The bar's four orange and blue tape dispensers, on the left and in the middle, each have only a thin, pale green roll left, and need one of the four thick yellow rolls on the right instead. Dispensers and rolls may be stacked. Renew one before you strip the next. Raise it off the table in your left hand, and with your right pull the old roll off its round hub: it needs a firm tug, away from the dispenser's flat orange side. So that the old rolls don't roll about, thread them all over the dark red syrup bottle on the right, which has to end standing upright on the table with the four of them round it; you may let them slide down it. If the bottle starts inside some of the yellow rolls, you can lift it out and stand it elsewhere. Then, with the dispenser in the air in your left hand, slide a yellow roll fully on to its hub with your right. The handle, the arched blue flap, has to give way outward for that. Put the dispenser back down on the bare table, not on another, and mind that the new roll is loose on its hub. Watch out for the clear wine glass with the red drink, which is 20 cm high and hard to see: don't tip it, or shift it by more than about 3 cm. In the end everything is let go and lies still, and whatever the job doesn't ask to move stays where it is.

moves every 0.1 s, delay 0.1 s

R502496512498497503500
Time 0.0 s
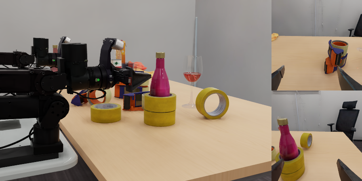C511 R499528459588499548548501412088 L438530594590505543543500410088

R504492523495494506500
R506481529495493506500
R507478530495493505500
R506482528496493505500
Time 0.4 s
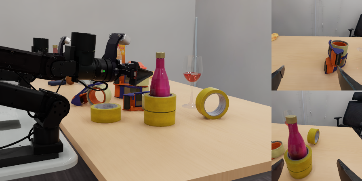C511 R500526468582512556557500418088 L438530594590505543543500410088

R504488516497496503500
R503491513498497502500
R503492514497497503500
R503491514497497503500
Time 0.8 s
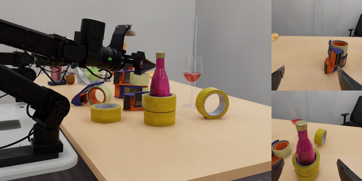C511 R501523476577519561562500422088 L438530594590505543543500410088

R503492511498498503500
R503494508498498502500
R502495507498499502500
R501494507499498501500
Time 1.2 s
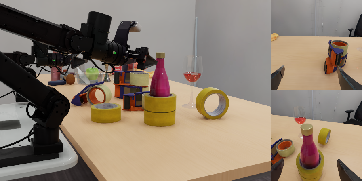C511 R502521480574525563565500424088 L438530594590505543543500410088

R501494507499498501500
R501494507
R501495506499498501500
R501496503
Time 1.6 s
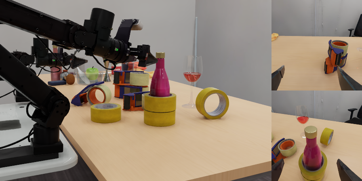C511 R503520483571528564567500426088 L438530594590505543543500410088

R500496501
R500496500
R500496500
R500496500
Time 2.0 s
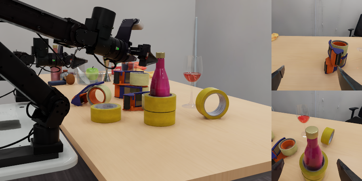C511 R503520484571529565568500426088 L438530594590505543543500410088

R501497500
R501498500
hold
hold
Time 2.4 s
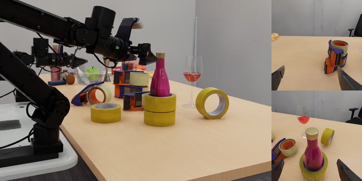C511 R503520484571528565568500426088 L438530594590505543543500410088

hold
R508501507501500500466
R515502514501500500466
R519502517501500499480
R519500516
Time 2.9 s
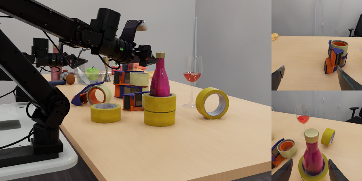C511 R506521487570529565568500426057 L438530594590505543543500410088

R516500514
R511499510
R509499508
R508500507
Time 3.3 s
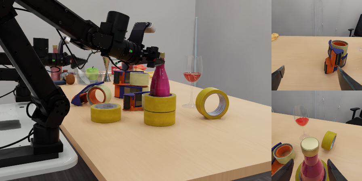C511 R512522492571529565568500426055 L438530594590505543543500410088

R507501507
R506500506
R506500505
R506500505
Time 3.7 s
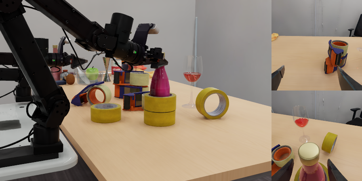C511 R514523494571528565568500426055 L438530594590505543543500410088

R506500505
R504499503
R502499501
hold
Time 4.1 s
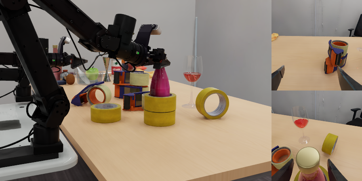C511 R516524496571528565568500426055 L438530594590505543543500410088

hold
hold
R500499501500500500460 L500500500500500500484
R500499501500500500460 L500500500500500500484
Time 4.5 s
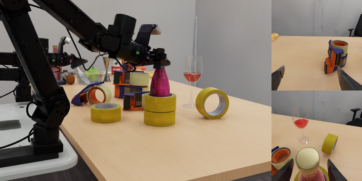C511 R516524496571528565568500426048 L438530594590505543543500410085

R500500500500501500460 L500500500500500500491
R501501499500501500468
R501501499500501500468
R501501499500501500468
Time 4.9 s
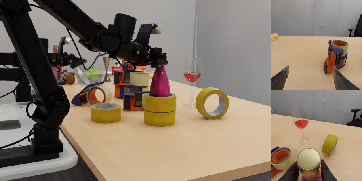C511 R516523496571528565568500426033 L438530594590505543543500410073

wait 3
R500490499
R500480499
R500468499
R500454502
R501453503504499495490
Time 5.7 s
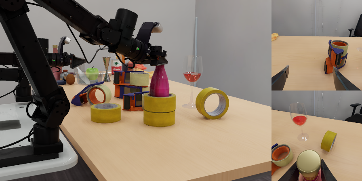C511 R516522495570536562567500425032 L438530594590505543543500410073

R502444504507499493470
R502437505507498493470
R501442505507498492470
R500440504508498492490
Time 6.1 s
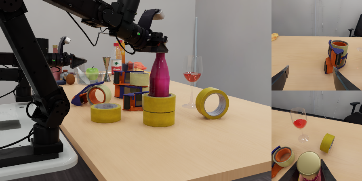C511 R517512495569538561566500425031 L438530594590505543543500410073

R500438504507498493490
R500445504507498493490
R507445499508501492490
R512446492507503493490
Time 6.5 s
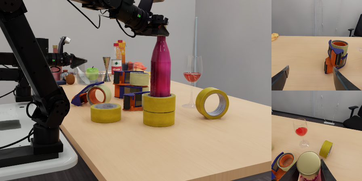C511 R517501495570537561566500425031 L438530594590505543543500410073

R512450491506503493490
R517461486507505491490
R523473482507506492490
R528478478506508492490
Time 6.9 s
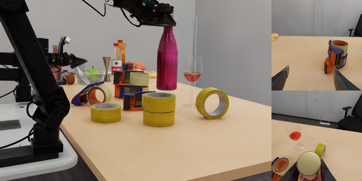C511 R523494489574537556560500420031 L438530594590505543543500410073

R520475485506505491490
R518478488507504490490 L505501498499499503500
R521482488507504490490 L509501497497499505500
R525487483506506490490 L510497499497497505500
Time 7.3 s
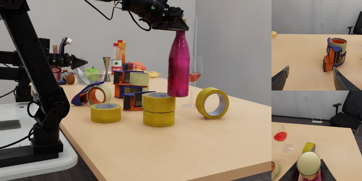C511 R531498481579539547551500414031 L440532592590510541542500409073

R519482487506505490490 L507494500498497502500
R518483489506504489490 L510496499497497504500
R520487489506504488490 L515498497495497508500
R523492487506505488490 L518498496494496509500
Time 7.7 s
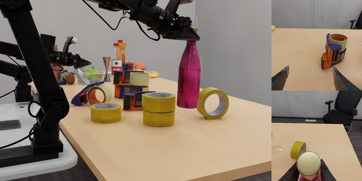C511 R538505473583539539543499410031 L444532591588520542543500410073

R518486490505503489490 L512498499496496506500
R517486492505503489490 L511500499496496507500
R519489492505503488490 L515501496494497509500
R521495490505504488490 L518501495493497510500
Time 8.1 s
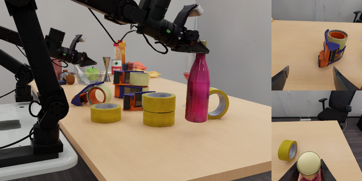C511 R544514467586539533536499407031 L450532589584533543546500411073

R516488493505503489490 L511502498495497507500
R511489498505501488490 L513503497495496509500
R510493502505499487490 L519503495493496513500
R509493504505499488490 L517502495494496511500
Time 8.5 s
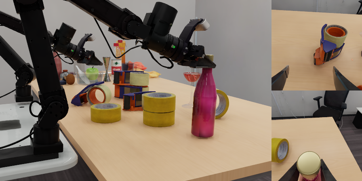C511 R548523463588538528531499405032 L456533587578547542548500412073

R505496504503499492490 L515504495494496512500
R502501503502498495490 L516504495494496512500
R501504502501499497490 L516503495494496511500
R500504503 L507502498496497507500
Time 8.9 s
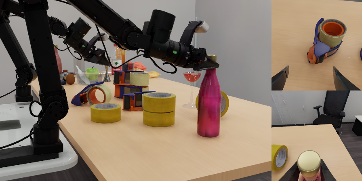C511 R550522464591528529531499405031 L464534584568561540551500414073

R499504502 L505502498497498506500
R498504501 L507502497497498506500
R498504502 L508501497497498506500
R498505502 L506501498497498506500
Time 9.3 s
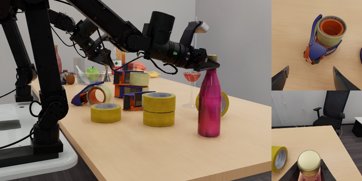C511 R550522464592526529531499405031 L468535583561568539553501415073

R498504501 L505501498497499505500
R498504501 L504502498497499505500
R498504502 L505501498498499505500
R498504501 L503501498498499504500
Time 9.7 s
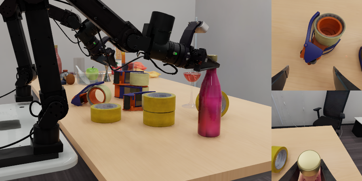C511 R550522464592526529531499405031 L470535582557574537554501416073

R499504501
R499504502
R499504501
R499504501
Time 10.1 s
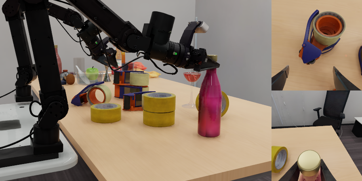C511 R550522464592526529531499405031 L471536581554576536554501416073

R499503501
R499503501
R499503501
R499503501
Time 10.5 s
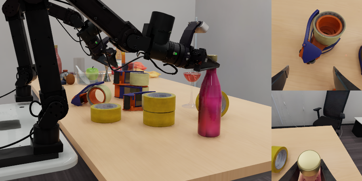C511 R550522464592526530531499405031 L471536581554576537555501416073

R499503501
R499503500
R499503500
R499503500
R499503500
R499502500
R499502500
R499502500
R500502500
R500502500
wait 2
R500501500500499501540 L506506504
R500502500500499501540 L511512507
R491495496500501499540 L516518510499500499500
R487474492502502492530 L519522510
R477472490503501492516 L518522509
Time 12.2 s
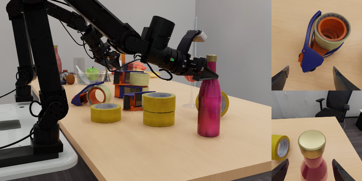C511 R545528464588535532534500406076 L475540585554576537556501417073

R471478491503500494506 L516519507
R477480493503499494500 L512513504
R481481503505493495500 L507507501
R481482512508487497500 L503503500
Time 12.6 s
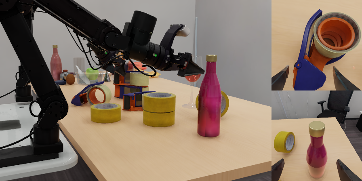C511 R534525462588533535537502407087 L480546588554576537556501417073

R479482518509483498500 L501502499
R479482519509482498500 L501502499
R479482519509482498500 L501503499
R479482519510482499500 L501502499
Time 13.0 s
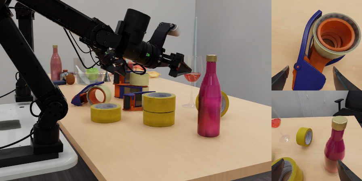C511 R525524468576533556556513418087 L480546588554575537556500417073

R479483519510482499500 L500502499
R479483519509482498500
R478483518509482498500
R478483518509482498500
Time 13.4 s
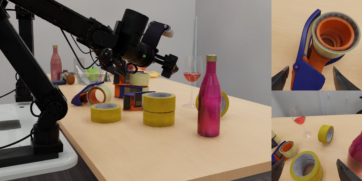C511 R515523475558529576573525436087 L480547587554576536555500417073

R478484518509482498500
R479484518509482498500
R479483519509482497500
R478483519509482497500
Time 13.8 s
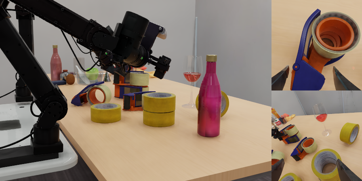C511 R505521482536523591583536458087 L480547587555576536555500417073

R478484519509482497500
R478484518510482497500
R488485511507489496500
R490485510506490495500
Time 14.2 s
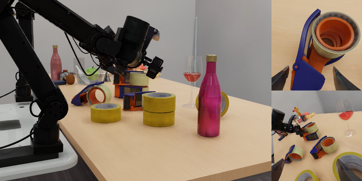C511 R496520489513514598588543482087 L480547587555576536555500417073

R489487511506490496500
R488486511507490496500
R494487506505494495500
R496488505505495494500
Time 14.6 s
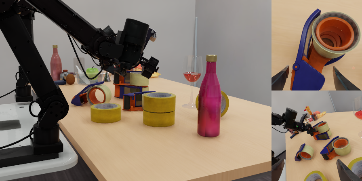C511 R491519492500509600588546496087 L480547587554576536555500417073

R496489506505495495500
R495488506505495495500
R496488505504496494500
R496489505504496494500
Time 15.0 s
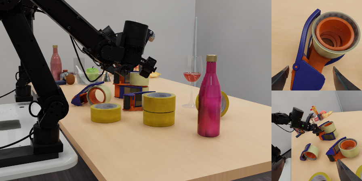C511 R488518494492506600588548504087 L480547587554576536555500417073

R496490505504496495500
R497489505505496495500
R499489503504498495500
R501489501503500494500
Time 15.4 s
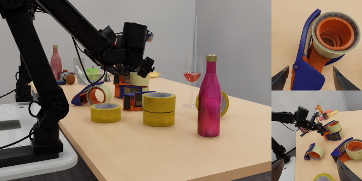C511 R485518496486503599587549511087 L480547587554576536555500417073

R503490501503501494500
R503491501503502494500
R503491501502502494500
R504491500502501494500
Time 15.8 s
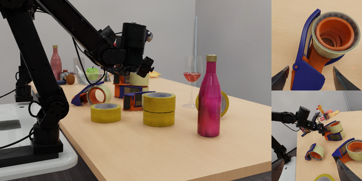C511 R485518496485503599587548512087 L480547587554576536555500417073

R503493500502501495500
R502495500501501497500
R502497500
hold
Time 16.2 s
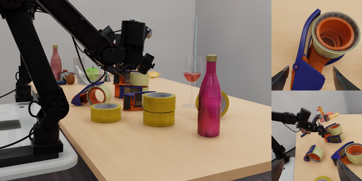C511 R485516496486502599589544512087 L480547587554576536555500417073

hold
hold
hold
L500500500499500500460
L500500500499500500460
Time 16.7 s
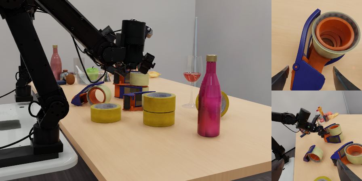C511 R486516496486502599589544512087 L480547587555576536555500416066

L500500501500500500460
L500500500500500500460
L500500500500500500460
L500500500500500500460
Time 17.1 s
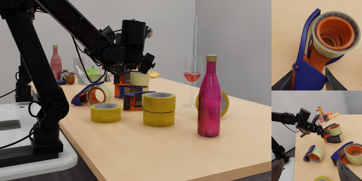C511 R486516496486502599589544512087 L480547587555576536555500416046

L500489501
L500479500
L500469494498505500490
L501460487497509499490
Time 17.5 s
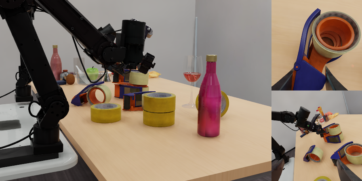C511 R486516496486502599589544512087 L479544587553578534554500416046

L501469488497508499490
L499481483496511501490
L498487476494516502490
L499484470493520501490
